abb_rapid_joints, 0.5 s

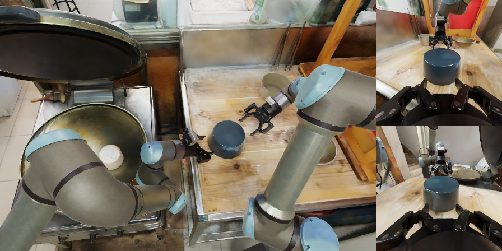R joints 53 -55 98 -81 -59 24, 495 -438 49, -21 82 -53, 97 25 0, 80. L joints 29 -39 100 -209 -102 -171, 449 -244 44, 21 -82 -53, -97 -24 0, 81. Camera 6 1 940, 52 -17 -83, -25 -97 5
T_ROB_R: MoveAbsJ [53.0,-55.4,97.8,-81.5,-58.5,24.0], vmax, fine, tool0;
T_ROB_R: g_MoveTo 79.6;
T_ROB_L: MoveAbsJ [28.9,-38.8,100.2,-209.0,-102.4,-171.4], vmax, fine, tool0;
T_ROB_L: g_MoveTo 80.7;

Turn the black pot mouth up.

T_ROB_R: MoveAbsJ [53.4,-55.3,99.1,-83.0,-58.2,24.3], vmax, fine, tool0;
T_ROB_L: MoveAbsJ [28.3,-37.2,98.2,-208.5,-102.1,-171.7], vmax, fine, tool0;
T_ROB_L: g_MoveTo 79.6;
